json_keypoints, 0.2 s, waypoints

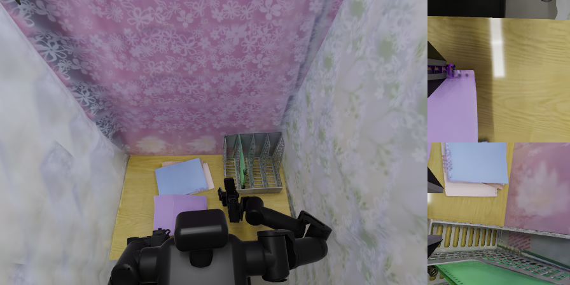R 365 -119 188, 74 8 -67, 11 -99 0, 50. L 157 210 137, 28 6 -96, 96 4 28, 9. Camera -82 -35 1349, 54 -3 -84, -5 -100 0
{"right": {"points": [276.8, -129.2, 268.4, 361.1, -84.7, 187.6, 369.1, -154.2, 187.9]}, "left": {"points": [124.2, 203.1, 251.7, 171.1, 210.5, 140.5, 143.5, 209.3, 132.5]}}

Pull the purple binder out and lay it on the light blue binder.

{"right": {"points": [273.6, -136.8, 271.1, 358.0, -92.0, 190.7, 366.0, -161.0, 190.6]}, "left": {"points": [125.4, 203.8, 252.4, 169.3, 211.2, 140.5, 150.1, 210.4, 134.7]}}
